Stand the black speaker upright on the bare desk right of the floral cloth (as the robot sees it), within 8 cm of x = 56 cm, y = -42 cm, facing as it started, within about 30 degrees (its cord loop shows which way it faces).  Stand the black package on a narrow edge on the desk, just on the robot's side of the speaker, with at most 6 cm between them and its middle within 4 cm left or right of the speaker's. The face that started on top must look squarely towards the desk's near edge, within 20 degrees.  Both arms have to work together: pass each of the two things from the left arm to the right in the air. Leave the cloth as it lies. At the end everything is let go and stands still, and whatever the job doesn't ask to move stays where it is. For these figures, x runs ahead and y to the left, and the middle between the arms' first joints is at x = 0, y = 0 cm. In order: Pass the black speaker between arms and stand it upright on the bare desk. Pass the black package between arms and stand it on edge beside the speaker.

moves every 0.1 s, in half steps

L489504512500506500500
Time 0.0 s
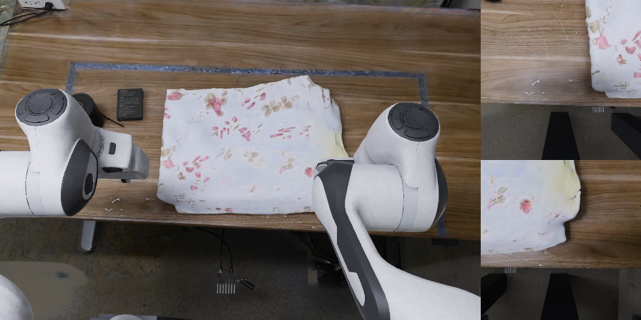C569 R561707314501600497600499495078e554619201 L433707321501600496600499496078e430619209

L482510524500510500500
L454524558500526500500
L426540590500540500500
L402558622499552502500
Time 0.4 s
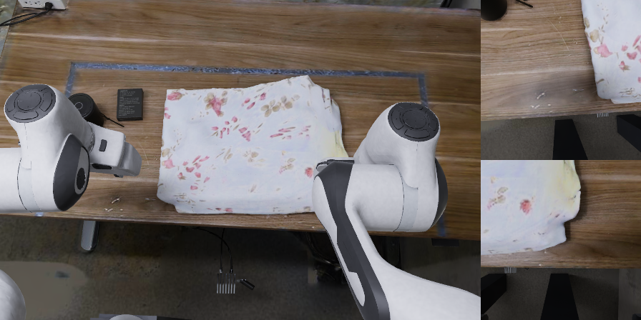C569 R561707314501600497600499495078e554619201 L428707327502600501599498483078e429617214

L387572644496560502500
L383582653492562504500
L383584657494564506500
L390586655493560507500
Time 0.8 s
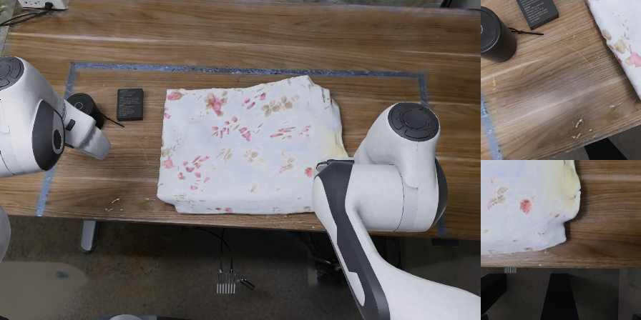C569 R561707314501600497600499495078e554619201 L411716346502600502589499455078e427613239

L397586648494558506500
L411588638495552504500
L419588629497548501500
L427592617498540499500
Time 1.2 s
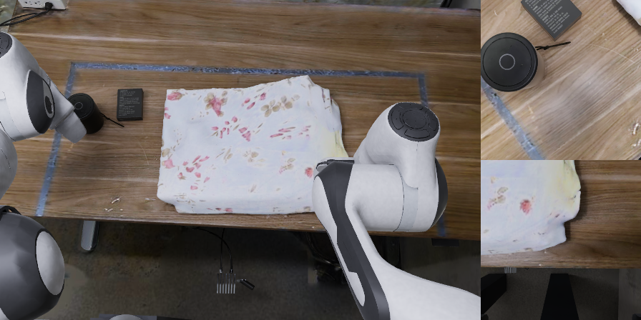C569 R561707314501600497600499495078e554619201 L398726364500600501574500433078e426616264

L430594605498534499500
L440592587498524499500
L449588572498518499500
L469572554498510499500
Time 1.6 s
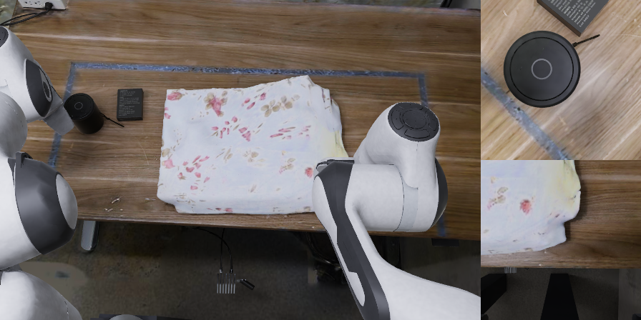C569 R561707314501600497600499495078e554619201 L389737374499600500566500425078e425623280

L483556539499506497500
L494536527
L499520519
L500512514
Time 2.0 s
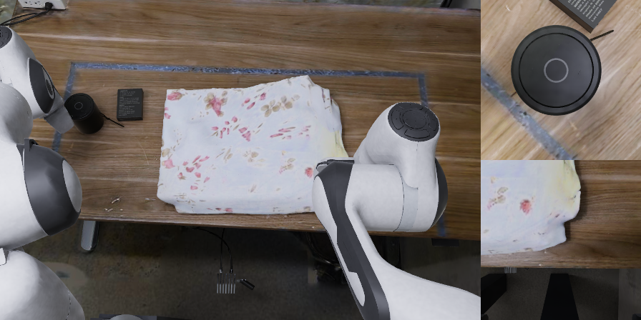C569 R561707314501600497600499495078e554619201 L387742377499600499565500424078e424626285

L501510510
L501512510
L502514508
L500512507
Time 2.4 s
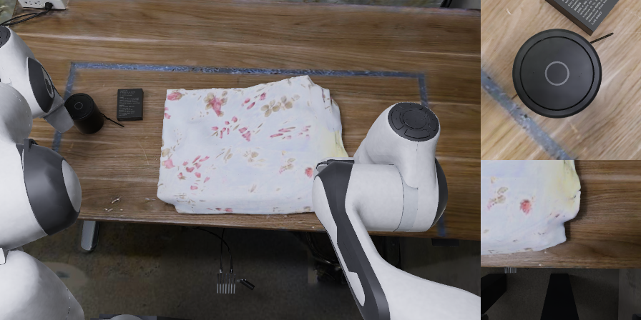C569 R561707314501600497600499495078e554619201 L387742378500600500565500424078e424626286

L498512506
L498508506
L499504504
hold
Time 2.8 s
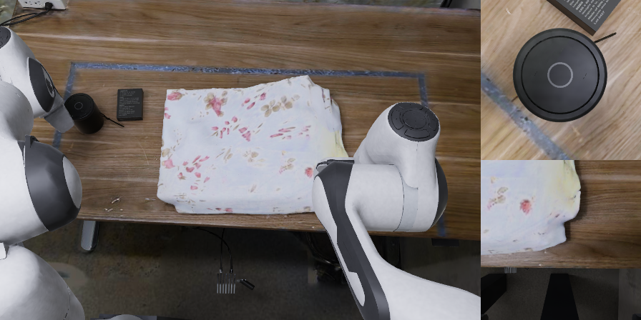C569 R561707314501600497600499495078e554619201 L387743378501600499564499423078e424627287

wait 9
L501508498
L501516498
L504538501
L505560503
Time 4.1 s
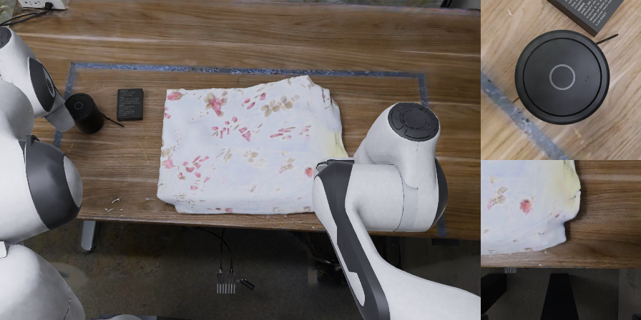C569 R561707314501600497600499495078e554619201 L387745379501600500565500424078e424628288

L508574506
L510578507
L513570509
L513558513
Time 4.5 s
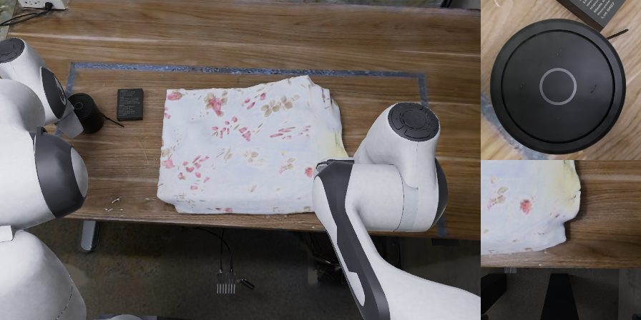C569 R561707314501600497600499495078e554619201 L389754379501600500565499424078e424631293

L515542517
L514532522
L513524523
L513522523
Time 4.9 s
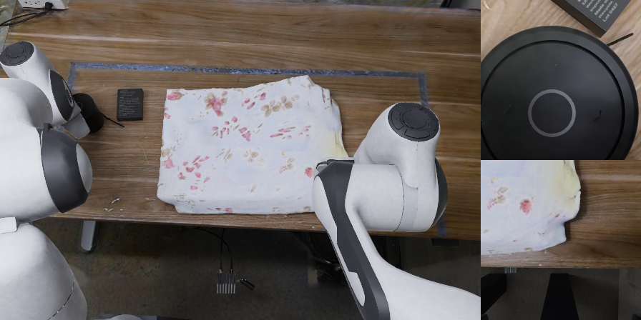C569 R561707314501600497600499495078e554619201 L392758381501600500564499423078e424634296

L510518521
L511518519
L509516516
L509514516
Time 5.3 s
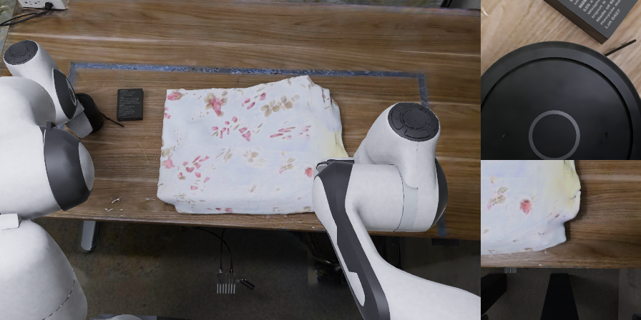C569 R561707314501600497600499495078e554619201 L393759382501600500563499423078e424635297

L507514514
L507512512
L507512512
L505512511
L506510509
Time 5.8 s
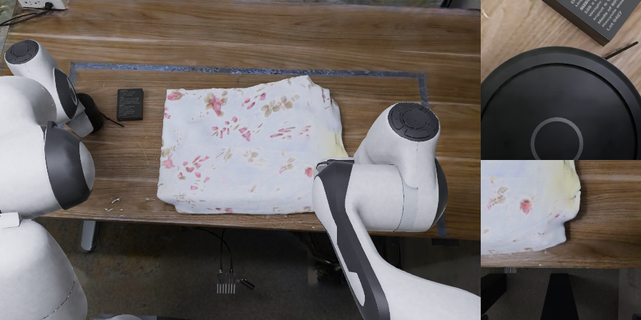C569 R561707314501600497600499495078e554619201 L393760383501600500563499422078e424635297

L506510509
L504510508
L503508507
L502506504
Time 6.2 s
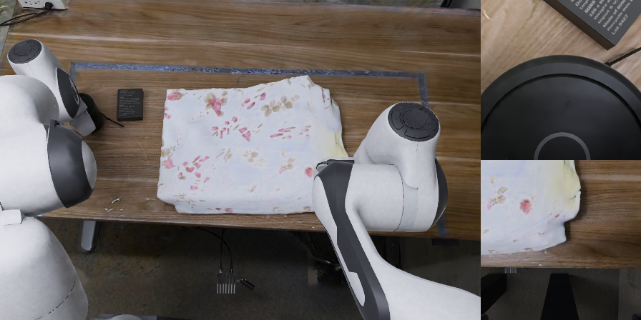C569 R561707314501600497600499495078e554619201 L394761384501600500564499423078e424636298

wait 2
L498496496
L498496496
L498496496
L498496496
L498496496
L498496496
L498496496
L498496496500502500495
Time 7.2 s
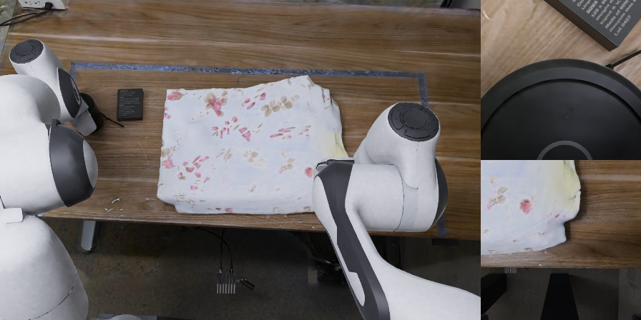C569 R561707314501600497600499495078e554619201 L394762384501600500564499424077e425637299

L499496497500502500495
L501496496500502500491
L501496496500502500495
L501496496500502500495
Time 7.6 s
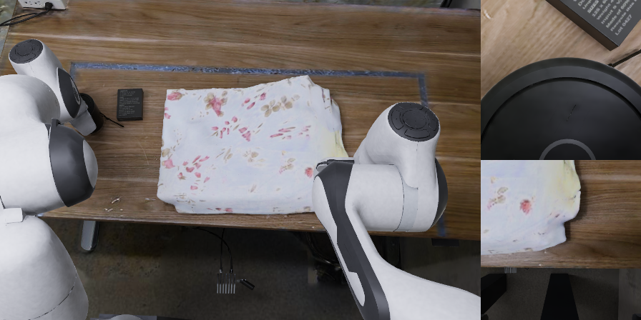C569 R561707314501600497600499495078e554619201 L394761384500600500564500424075e425637299

L501496496500502500495
L501496496500502500506
L501496496
L501496496
L501496496
L501496496
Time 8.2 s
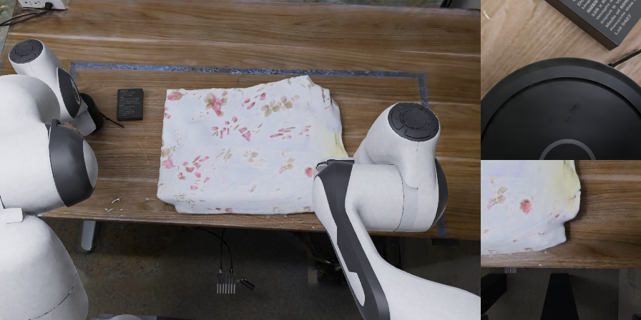C569 R561707314501600497600499495078e554619201 L394761384500600500564500423075e425637299

L501496496
L501496496
L501496498
hold
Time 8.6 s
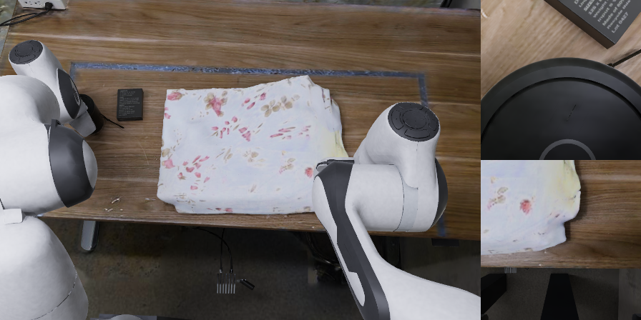C569 R561707314501600497600499495078e554619201 L394761384501600500564499423075e425636298

hold
L501496503
L499498504
R497502505502494504500 L501486503
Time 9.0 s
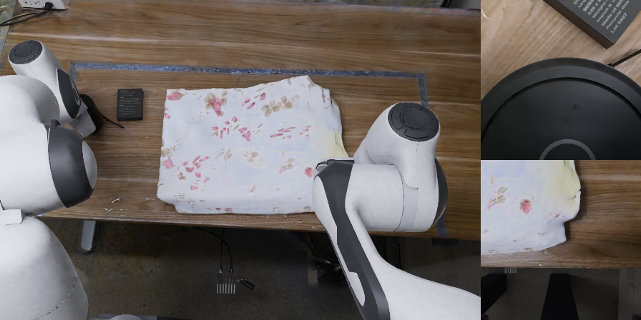C569 R561707314501600497600499495078e554619201 L394761384501600500564499423075e425636298

R492504512504488505500 L501476503
R481512528507472514500 L502446501
R469520539512458522500 L501418498
R457530553515446532500 L516388491
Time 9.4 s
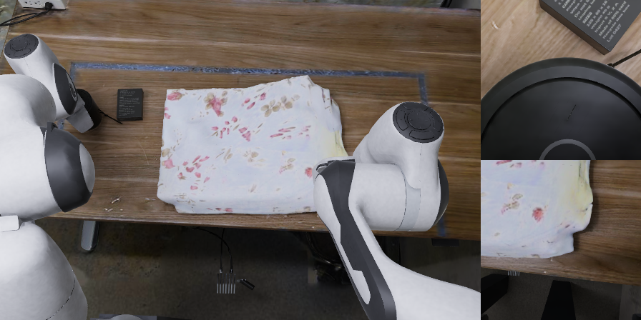C569 R559707317496600502600504508078e557618202 L394754385501600501563500422075e425633295

R452538562516440534500 L530368484
R450544568516436537500 L567372472
R448544571516434537500 L596384461
R450542575517432536500 L628422448
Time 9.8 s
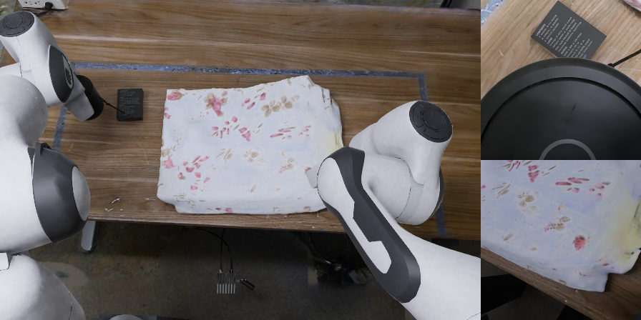C569 R552711325475597508589519541078e564616211 L403736383501600501562500422075e428624283

R451540578516432534500 L647452442
R451538580517432533500 L659480438
R453538582517434533500 L664492438
R453538584519434532500 L661496442
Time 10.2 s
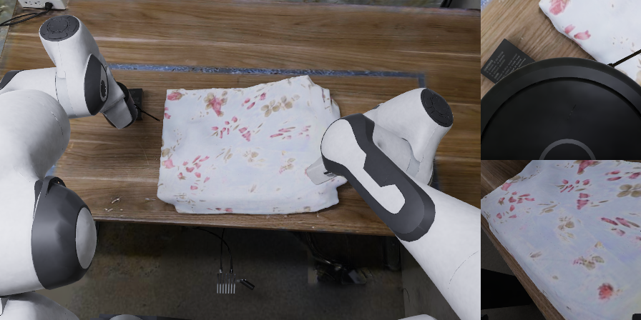C569 R545715334455589506565528570078e568613226 L427732374501600499562498422075e432619273

R454540583518434531500 L658494447
R454540580518432531500 L656492450503496502500
R454540580518432531500 L655490452503494502500
R453540582518430531500 L655490452503494502500
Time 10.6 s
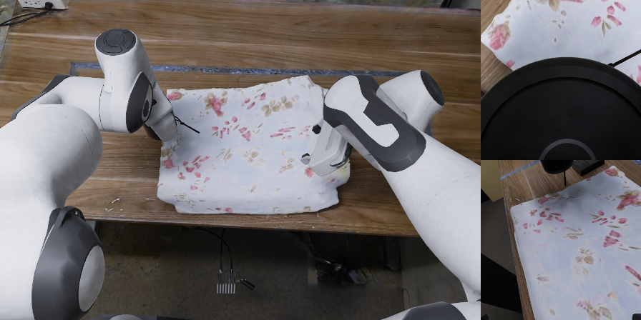C569 R538719344440580498533527590078e563613244 L452731365501600498563498422075e436617267

R454540583519430532500 L655490455503496502500
R453542584519432532500 L657490456505496503500
R453544584519432532500 L657492456506496502500
R456546584519432532500 L649492460504496501500
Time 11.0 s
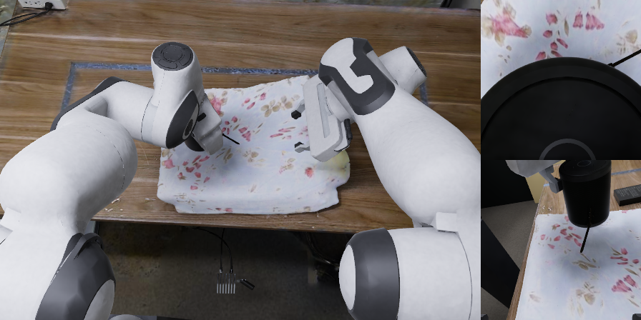C569 R531722353431570483496519598078e553618263 L477730357500600498562498422075e440616264

R457546582520432535500 L643492463504496501500
R446548577519434537500 L610492475504496501500
R435548569519434537500 L584492489504494501500
R421544543513450528500 L554492505504494501500
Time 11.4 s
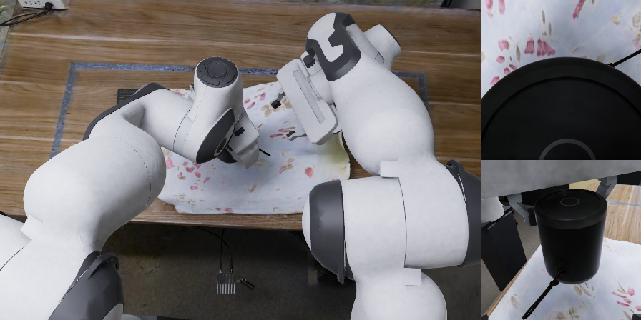C569 R523727361429562466462506592078e546627280 L493730349500600499562499422075e443616263

R413536519508464520500 L536494514503494499500
R422526501504480515500 L523496520
R436512491502490511500 L517496521
R458504491502496508500 L516498520
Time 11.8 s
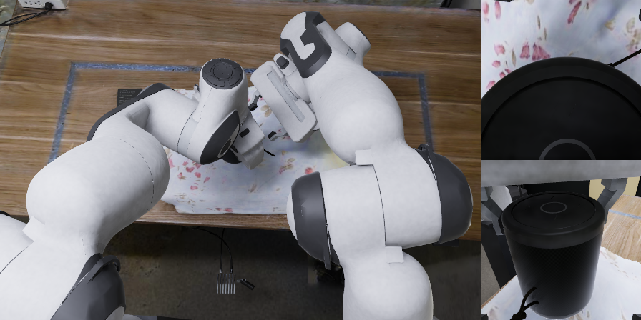C569 R512731362431559459450502587078e542632285 L495730349501600499562499422075e444616262

R473504494501500506500 L516498520
R483504496 L516498520
R489504498 L516498520
R491504499 L515500517
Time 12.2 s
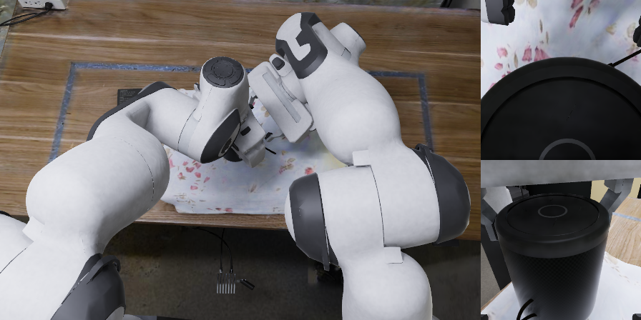C569 R511731361431559458450502586078e542632285 L496728350501600500564499423075e444616262

R491504499 L512504515
R492506497 L508508510
R495506497 L503512507
R498506496 L499510504
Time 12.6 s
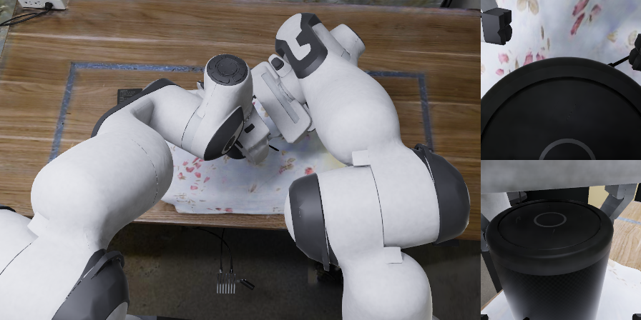C569 R510731361429558459450501587078e541632285 L497729351501600500564500423075e444617264

R501504498 L496504502
hold
L497496498
L498494496
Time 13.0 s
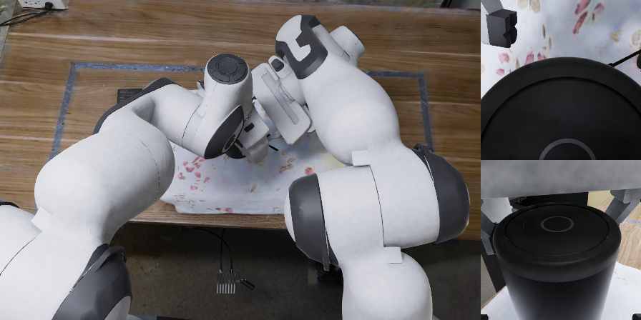C569 R510732361429558459451501587078e541632285 L497730352501600500564499423075e445617265

L498494496
L498496496
L498496496
L498496496
L498496496
L498496496
R497496498 L498494496
R493494496 L497494498
R485488490 L497494498
R479484484 L497496498
R473482479 L497496498
R472482477 L499498497
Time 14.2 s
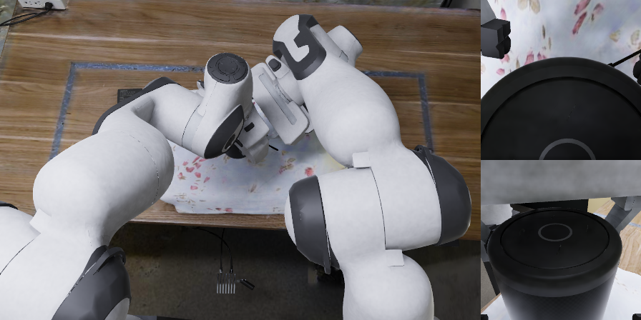C569 R507731360429557459450500586078e541631284 L497729352501600500564499423075e445617265

R474486478 L499500497
R477490477
R481494482 L499502497
R484496484 L499502497
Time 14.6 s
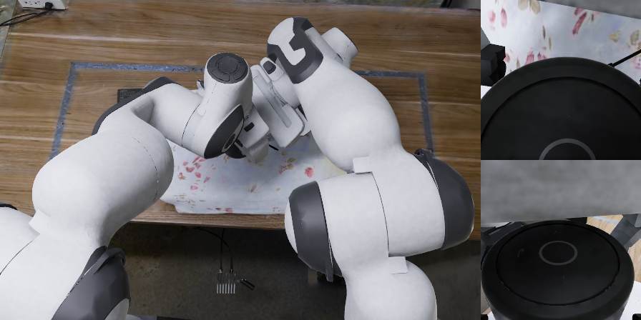C569 R505730358429557459449499586078e541630282 L497729352501600500564499423075e445617264

R486496486 L499502497
R486496488 L499502497
R489494491
R491494492
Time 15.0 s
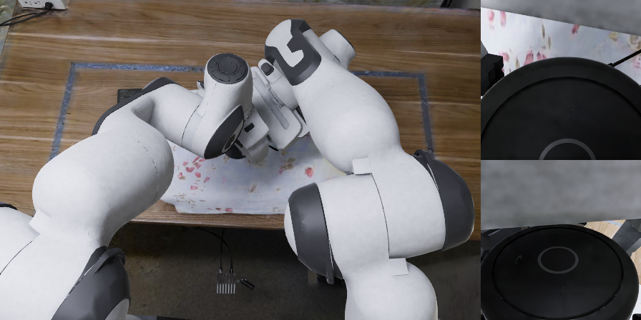C569 R504730357429557459449498586078e541629281 L497729351501600500564499423075e445617264

R493494493
R493494493
R493496493
R494496494
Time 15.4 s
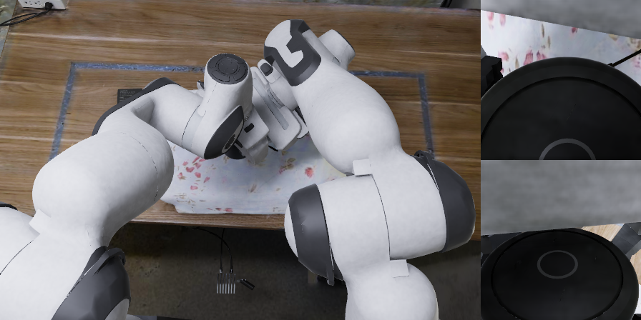C569 R503729357429557459450500587078e541629281 L497729351500600499564499423075e445617264

R496496495
R499498497
hold
hold
